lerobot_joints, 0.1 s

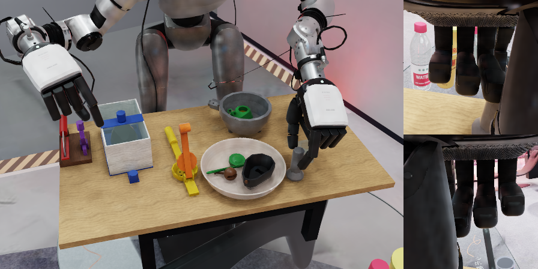R joints -25 -49 -75 18 3 -67 69, 209 -294 360, 15 39 -91, 91 31 29, 45, tips 6 83 207, -10 179 199, -14 78 131, -32 79 122, -51 87 115. L joints -46 56 -23 -26 26 42 -11, 301 130 242, -10 -56 -83, -99 14 3, 49, tips -54 -85 193, -71 -184 184, -50 -79 119, -66 -78 108, -83 -83 96. Camera 949 -281 874, -76 22 -62, 28 96 0
{"right_j1.pos": -25.3, "right_j2.pos": -48.8, "right_j3.pos": -75.4, "right_j4.pos": 17.7, "right_j5.pos": 2.5, "right_j6.pos": -66.8, "right_j7.pos": 69.0, "right_grip.pos": 43, "right_thumb_x.pos": 5.9, "right_thumb_y.pos": 82.9, "right_thumb_z.pos": 206.6, "right_index_x.pos": -10.0, "right_index_y.pos": 179.0, "right_index_z.pos": 199.0, "right_middle_x.pos": -14.3, "right_middle_y.pos": 78.3, "right_middle_z.pos": 130.8, "right_ring_x.pos": -31.7, "right_ring_y.pos": 79.4, "right_ring_z.pos": 121.8, "right_little_x.pos": -51.5, "right_little_y.pos": 87.1, "right_little_z.pos": 115.3, "left_j1.pos": -46.5, "left_j2.pos": 55.5, "left_j3.pos": -22.5, "left_j4.pos": -25.8, "left_j5.pos": 25.7, "left_j6.pos": 41.8, "left_j7.pos": -11.5, "left_grip.pos": 47, "left_thumb_x.pos": -54.0, "left_thumb_y.pos": -84.6, "left_thumb_z.pos": 192.6, "left_index_x.pos": -71.1, "left_index_y.pos": -184.0, "left_index_z.pos": 184.4, "left_middle_x.pos": -49.7, "left_middle_y.pos": -79.3, "left_middle_z.pos": 119.1, "left_ring_x.pos": -65.6, "left_ring_y.pos": -78.5, "left_ring_z.pos": 108.1, "left_little_x.pos": -83.2, "left_little_y.pos": -83.2, "left_little_z.pos": 95.7}

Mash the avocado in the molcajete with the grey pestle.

{"right_j1.pos": -25.3, "right_j2.pos": -48.8, "right_j3.pos": -75.4, "right_j4.pos": 17.7, "right_j5.pos": 2.5, "right_j6.pos": -66.8, "right_j7.pos": 69.0, "right_grip.pos": 51, "right_thumb_x.pos": 5.8, "right_thumb_y.pos": 83.8, "right_thumb_z.pos": 206.9, "right_index_x.pos": -10.0, "right_index_y.pos": 178.9, "right_index_z.pos": 199.0, "right_middle_x.pos": -14.3, "right_middle_y.pos": 78.3, "right_middle_z.pos": 130.7, "right_ring_x.pos": -31.7, "right_ring_y.pos": 79.4, "right_ring_z.pos": 121.8, "right_little_x.pos": -51.5, "right_little_y.pos": 87.1, "right_little_z.pos": 115.3, "left_j1.pos": -46.6, "left_j2.pos": 55.2, "left_j3.pos": -23.3, "left_j4.pos": -25.5, "left_j5.pos": 26.5, "left_j6.pos": 41.5, "left_j7.pos": -10.7, "left_grip.pos": 11, "left_thumb_x.pos": -56.3, "left_thumb_y.pos": -95.3, "left_thumb_z.pos": 195.2, "left_index_x.pos": -70.1, "left_index_y.pos": -165.1, "left_index_z.pos": 185.3, "left_middle_x.pos": -49.7, "left_middle_y.pos": -79.3, "left_middle_z.pos": 119.0, "left_ring_x.pos": -65.6, "left_ring_y.pos": -78.4, "left_ring_z.pos": 108.0, "left_little_x.pos": -83.2, "left_little_y.pos": -83.2, "left_little_z.pos": 95.7}
